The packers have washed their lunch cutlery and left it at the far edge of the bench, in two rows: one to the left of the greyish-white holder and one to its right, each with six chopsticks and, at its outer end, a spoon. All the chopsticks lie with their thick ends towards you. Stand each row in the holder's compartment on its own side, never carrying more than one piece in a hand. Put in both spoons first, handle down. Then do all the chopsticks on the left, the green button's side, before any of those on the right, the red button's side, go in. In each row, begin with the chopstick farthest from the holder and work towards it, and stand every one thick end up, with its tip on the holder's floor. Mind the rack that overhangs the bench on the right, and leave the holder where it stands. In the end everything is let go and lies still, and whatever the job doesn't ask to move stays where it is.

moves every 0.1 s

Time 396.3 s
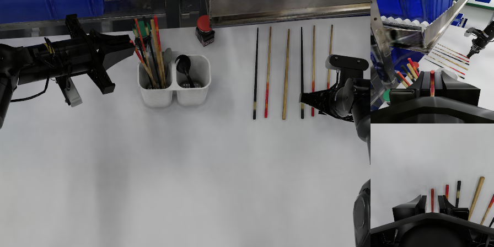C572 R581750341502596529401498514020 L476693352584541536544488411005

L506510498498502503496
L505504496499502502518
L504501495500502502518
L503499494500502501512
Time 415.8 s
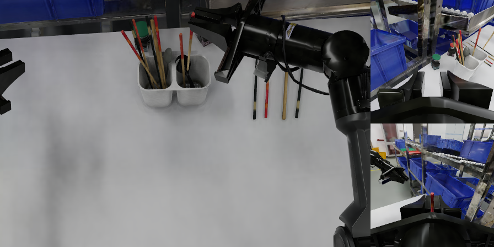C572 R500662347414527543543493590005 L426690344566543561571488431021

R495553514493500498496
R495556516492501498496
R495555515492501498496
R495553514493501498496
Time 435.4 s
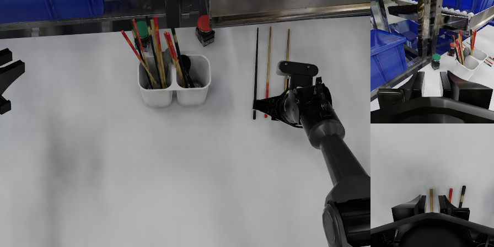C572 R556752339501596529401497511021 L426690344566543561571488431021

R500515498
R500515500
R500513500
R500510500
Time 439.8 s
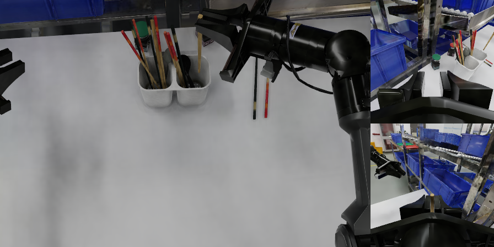C572 R503663349416530545545493589006 L426690344566543561571488431021

R495480494502498506495
R497486495501499504495
R498491495
R499495497
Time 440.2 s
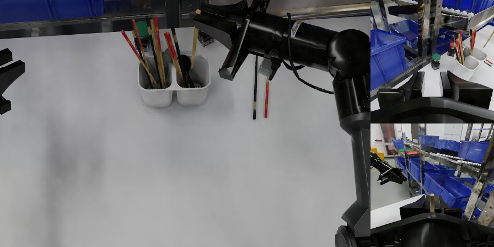C572 R502659348414526545544493589006 L426690344566543561571488431021

R499498498
hold
hold
hold
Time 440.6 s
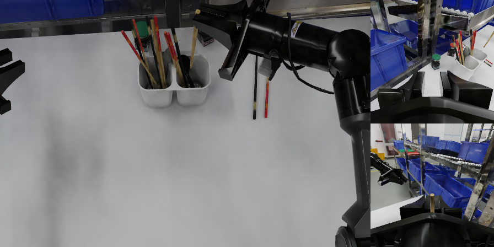C572 R502659348414526544544493589006 L426690344566543561571488431021

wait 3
R499512502499500499495
R499523505498499499495
R498535508496499498495
R497543511495500498495
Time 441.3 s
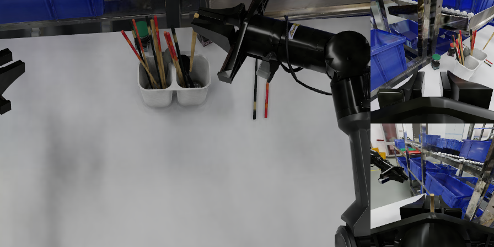C572 R501663348414527543543494590006 L426690344566543561571488431021

R497552514493500498495
R497556515493501498495
R497556515493501497495
R497554514494501497495
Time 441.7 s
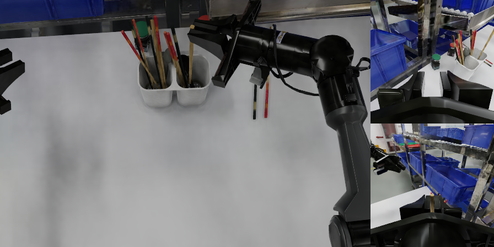C572 R500678351414532541543499590006 L426690344566543561571488431021

R497550512494501498495
R498546511494500498495
R498540508495500498495
R498535506495499498495
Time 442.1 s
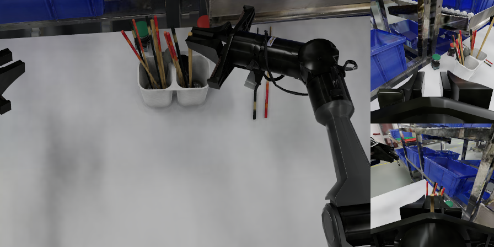C572 R500690355416535541544503590006 L426690344566543561571488431021

R498526503497499499495
R498520501
R499513500499499499517
R499510499499499499517
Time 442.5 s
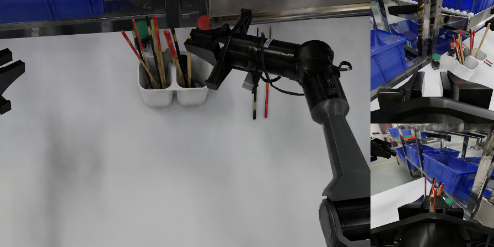C572 R499694356416536540544504589015 L426690344566543561571488431021

R500510498498499499513
R500509498
R500509498
R500509498
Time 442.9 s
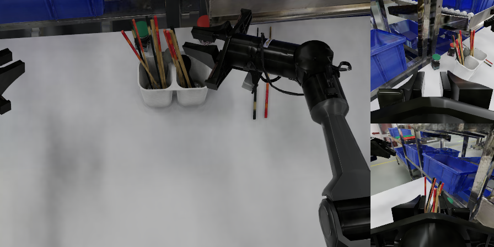C572 R499694356416536540545504589022 L426690344566543561571488431021

R500508498
R500506498
R500504497
R499502497
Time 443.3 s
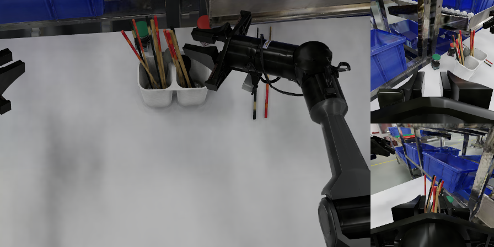C572 R499696356416537540545505589022 L426690344566543561571488431021

R499501498
hold
hold
R503493498
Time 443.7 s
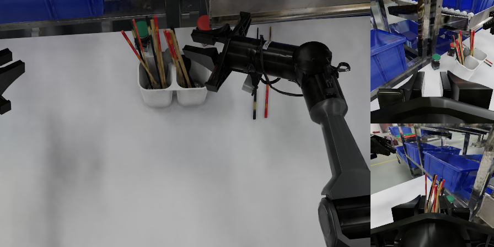C572 R499696355416538539544505590022 L426690344566543561571488431021

R506488497
R512482494502499499495
R519476493504499498495
R537480486512497491500
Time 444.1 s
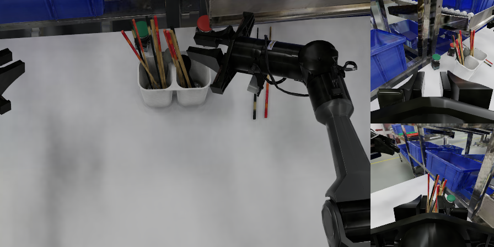C572 R502693353416539537541503591017 L426690344566543561571488431021

R550488481519494485500
R560507474526488473500
R564522471529483464500
R557537474528478457500
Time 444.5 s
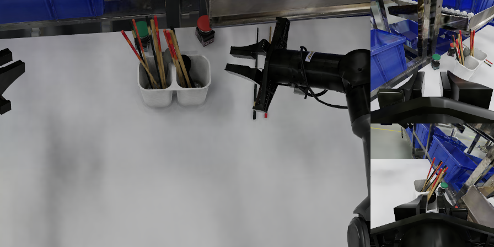C572 R520696344423553537523469592017 L426690344566543561571488431021

R550546479526475454500
R540553487523472454500
R535557493520471454500
R530560500519468455500
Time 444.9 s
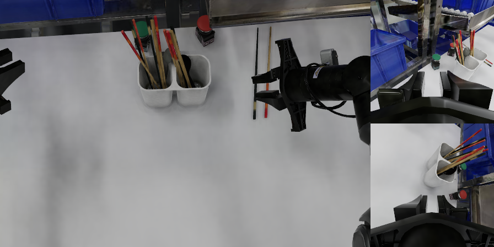C572 R533712337444577529473449581017 L426690344566543561571488431021

R525564504517466455500
R524568508515463455500
R524571510514462455500
R524565512514462458500
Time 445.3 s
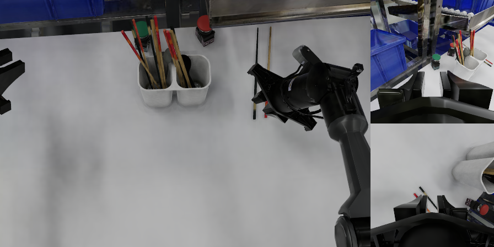C572 R539732335470593523423463553017 L426690344566543561571488431021

R524559515514463460500
R522546516513468466500
R520537517512472470500
R516525516510479478500
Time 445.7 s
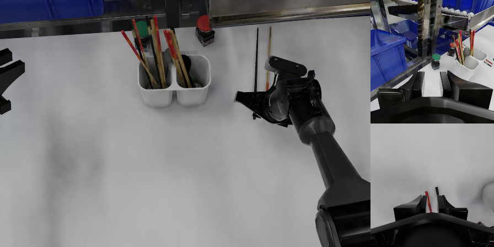C572 R543747336492597524403487522017 L426690344566543561571488431021

R514517515508484483500
R511509514507490489500
R509505513506493492500
R508503512506495494500
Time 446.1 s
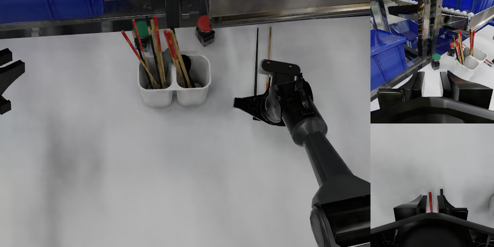C572 R545750337497597525401493514017 L426690344566543561571488431021

R508502511506495494500
R508502511506495494500
R508502511506495494500
R507501510505496495500
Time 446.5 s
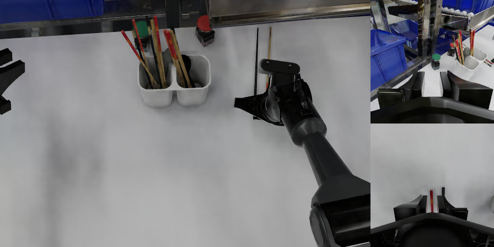C572 R546750339499596528401495512017 L426690344566543561571488431021

R505501506503497497500
R503500503
hold
hold
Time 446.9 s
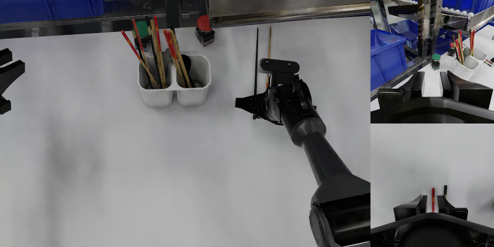C572 R547750340500596529400497509017 L426690344566543561571488431021

hold
hold
R500504499
R500508497
R500512498
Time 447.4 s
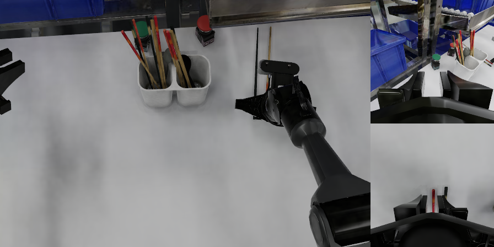C572 R547752339500596529400497509017 L426690344566543561571488431021

R500515499
R500514500
R500513500
R500510501
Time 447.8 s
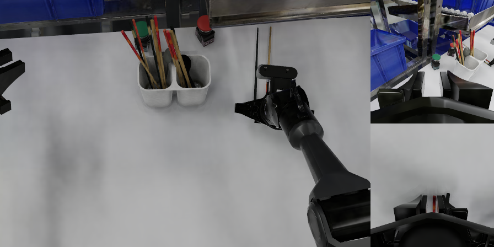C572 R547755339500595530400498508017 L426690344566543561571488431021

R500507501
R500507499
R500507498
R500507498499502500483
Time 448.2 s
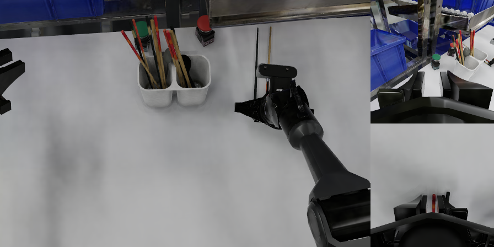C572 R547755340500595531400498508011 L426690344566543561571488431021

R500507498499502500483
R500507497498502500495
R499507497
R499506497
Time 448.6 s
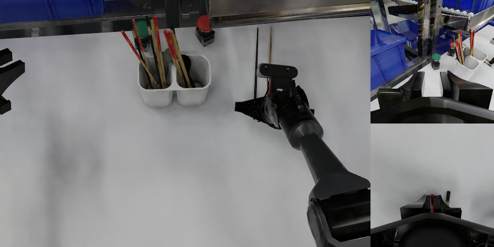C572 R547755340501595531400498509005 L426690344566543561571488431021

R499506497
R499500497
R499494497
R500483496499502502496
R501471496500504504496
R501458496503513512496
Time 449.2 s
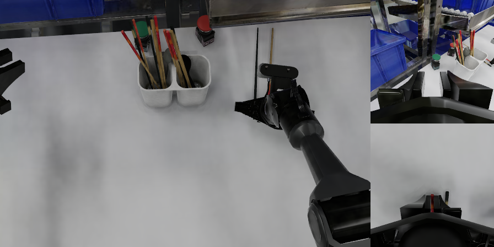C572 R546753339499595530401496511005 L426690344566543561571488431021

R501446498507521519496
R496434501508530529496
R489427503506536535496
R475420503500536539496
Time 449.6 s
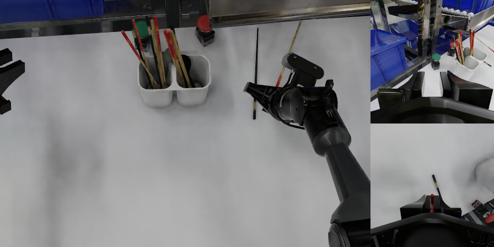C572 R544737339484591537414469540005 L426690344566543561571488431021

R464416502495533542496
R457411501492528543496
R455408500491525543496
R457405498490523543496
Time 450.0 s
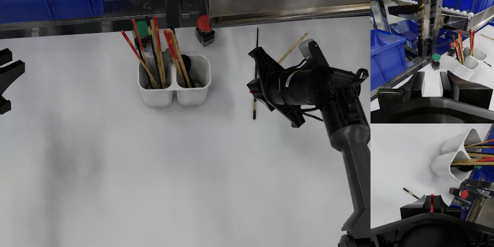C572 R531714340460583538451446568005 L426690344566543561571488431021

R459403497490522543496
R464400498489522545496
R467397499489522547496
R468396501487521550496
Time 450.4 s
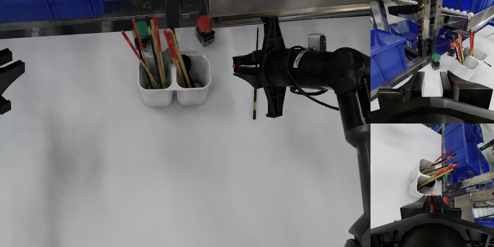C572 R520689342439567542497445584005 L426690344566543561571488431021

R467396502486519552496
R465409502484514550496
R464421503483510547496
R467442505484505540496
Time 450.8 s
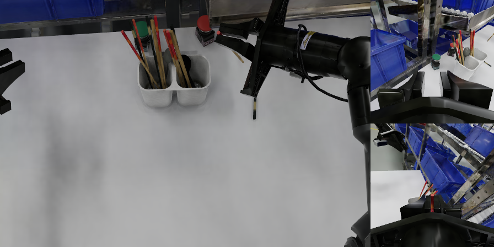C572 R510667345423544546535470589005 L426690344566543561571488431021

R471456506485503535496
R477466504490501527496
R483469502494500521496
R489469498499499515496
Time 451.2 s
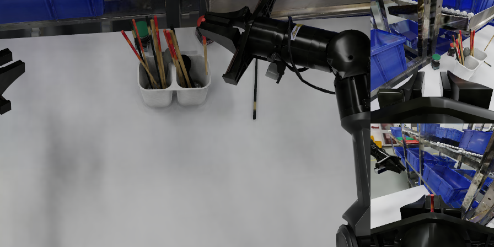C572 R504666348417535544544491589005 L426690344566543561571488431021

R492468495502499512496
R493468494504498510496
R494468493504498509496
R494469492504498509496
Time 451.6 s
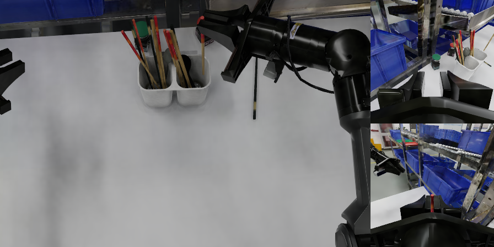C572 R504665349417534545545492589005 L426690344566543561571488431021

R494469493504498509496
R494472493503498508496
R496477493503498506496
R497484494502498504496
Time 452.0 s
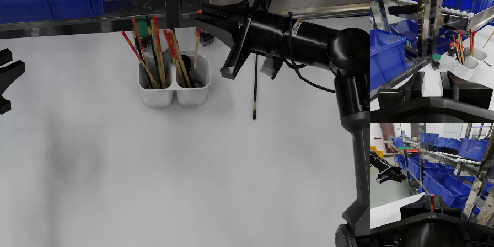C572 R503659348415527545545493589005 L426690344566543561571488431021

R498491496
R499497497
hold
hold
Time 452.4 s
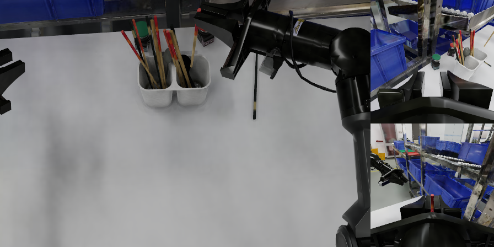C572 R502657347414526544544493590005 L426690344566543561571488431021

hold
hold
hold
R499512503498500499496
R498523505497500499496
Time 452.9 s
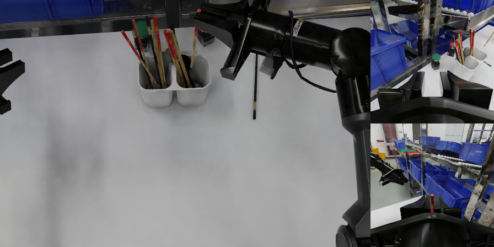C572 R502658347414526544543492590005 L426690344566543561571488431021

R498535508495500499496
R498544511494501498496
R497549515493501498496
R497553517493502498496
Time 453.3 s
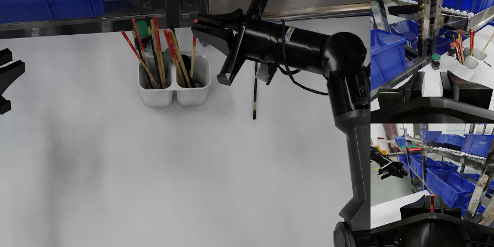C572 R501669349414529542542496590005 L426690344566543561571488431021

R497554516493501498496
R497553515493501498496
R497549513493501498496
R497545511493500498496
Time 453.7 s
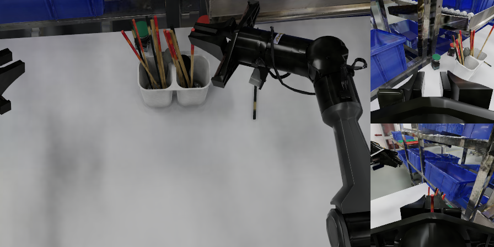C572 R501683353415534541544500590005 L426690344566543561571488431021

R497539508494500498496
R498534506495499499496
R498525503496499499496
R498519501497499499496
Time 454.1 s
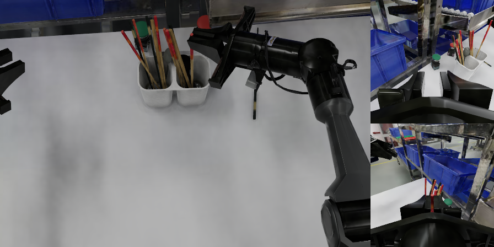C572 R500692356416536540544503590005 L426690344566543561571488431021

R499513500497500499518
R499510499498499500518
R499509498498499500513
R499508498
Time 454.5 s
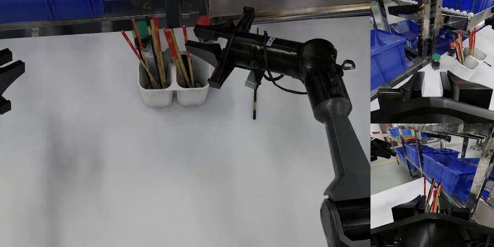C572 R500693356416536540544503590021 L426690344566543561571488431021

R499508497
R499508497
R499507498
R499505498
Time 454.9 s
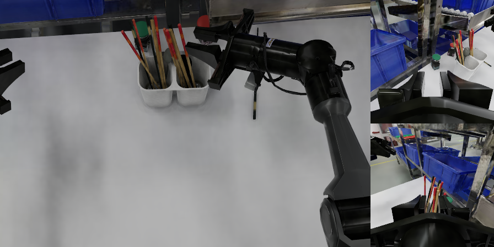C572 R500694356416537540544504590021 L426690344566543561571488431021

R499502498
R499501498
R499500498
R499500498
hold
R502495498
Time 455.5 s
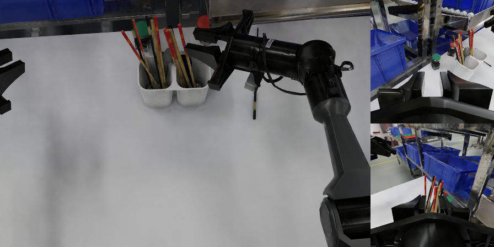C572 R500695355416537539544504590021 L426690344566543561571488431021

R505490497
R511484495500500499500
R516478493502500498500
R531481488507498492500
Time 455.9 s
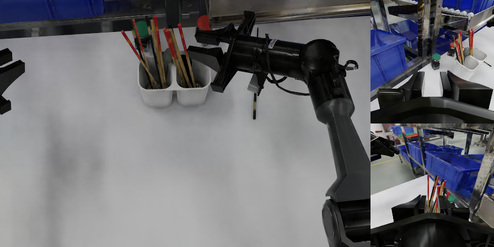C572 R502693353415539537542505591021 L426690344566543561571488431021

R543489484512497487500
R555509476518492477500
R563524471522488469500
R560539471524482463500
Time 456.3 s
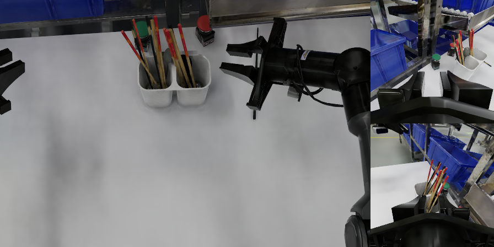C572 R518696344422552536530480593021 L426690344566543561571488431021

R555548474524478459500
R542555482522474458500
R534559489521471457500
R526561497519469458500
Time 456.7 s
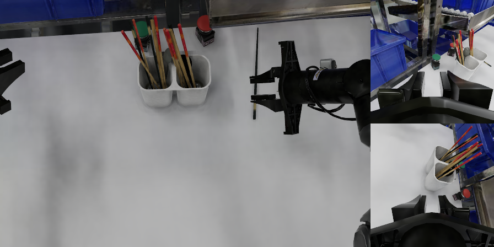C572 R531712336439574529487455588021 L426690344566543561571488431021

R520563502519468458500
R517564506517466459500
R516564507516464459500
R516560509515463459500
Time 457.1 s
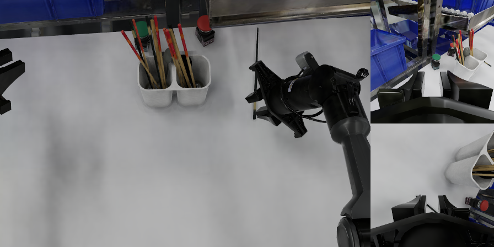C572 R534731334462590522438457566021 L426690344566543561571488431021

R517556510516462460500
R515547514515463463500
R514540517515464465500
R512529518513469470500
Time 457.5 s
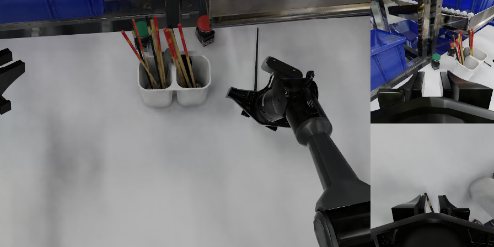C572 R536745335485596522408478531021 L426690344566543561571488431021

R511521518512473474500
R511513517510480480500
R510508516509485485500
R510504515507490490500
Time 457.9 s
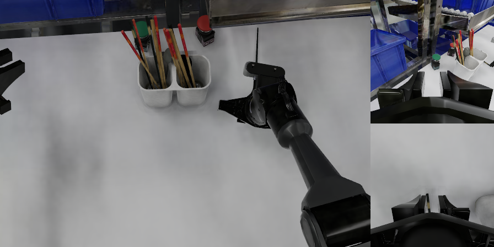C572 R537750336495597524401492513021 L426690344566543561571488431021

R510502514507493492500
R510501514507494493500
R509500514507495494500
R509500513506495494500
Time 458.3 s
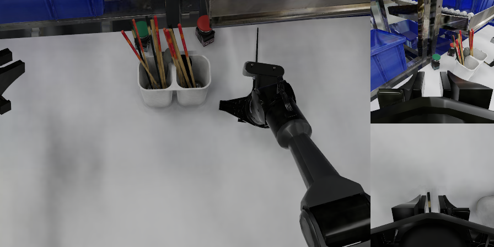C572 R538750337497597526401494511021 L426690344566543561571488431021

R508500511505496495500
R506500507503497496500
R504499505502498498500
R502499503
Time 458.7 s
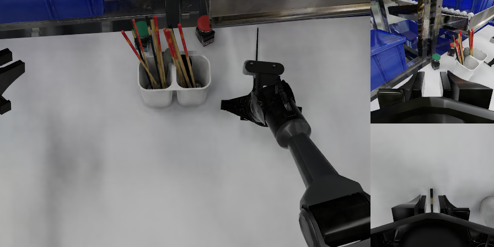C572 R539750339500596529400497508021 L426690344566543561571488431021

hold
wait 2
R500503499
R501507498
R501512498
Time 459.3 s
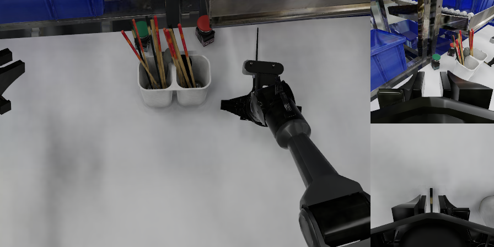C572 R539751340499595530400497507021 L426690344566543561571488431021

R501516497
R501517497
R501516498
R501512498
